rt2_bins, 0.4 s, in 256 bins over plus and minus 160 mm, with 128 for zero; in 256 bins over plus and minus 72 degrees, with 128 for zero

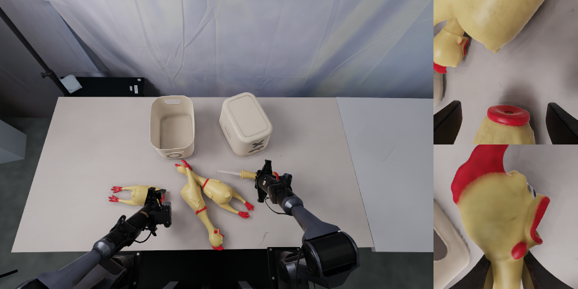R 319 -222 57, 47 11 -88, -88 19 -44, 23. L 225 161 70, 55 -31 -78, -82 2 -58, 75. Camera 76 -26 974, 39 -3 -92, -2 -100 2

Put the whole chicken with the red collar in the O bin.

0 129 130 113 127 128 129 127 122 90 151 130 104 77 65
